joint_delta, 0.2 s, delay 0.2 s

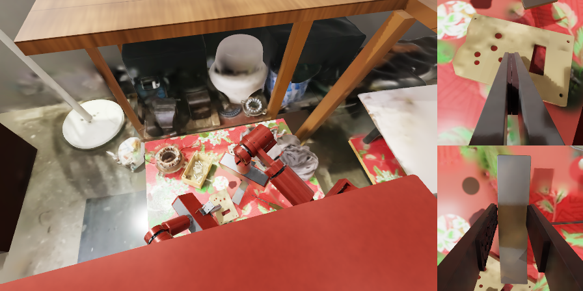R joints 121 -99 -118 -76 -6 105 73, 391 -194 67, 14 -19 -97, -73 -69 3, 26. L joints -77 -104 149 -81 13 44 7, 327 -67 26, 29 -61 -74, -90 -43 0, 0. Torso joints 360. Base. Head -14 57. Camera 110 -17 806, 52 -13 -84, -25 -97 0

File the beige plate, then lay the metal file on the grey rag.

R504430461591388497720474 L496504507501501499491500 B500500500 E500500
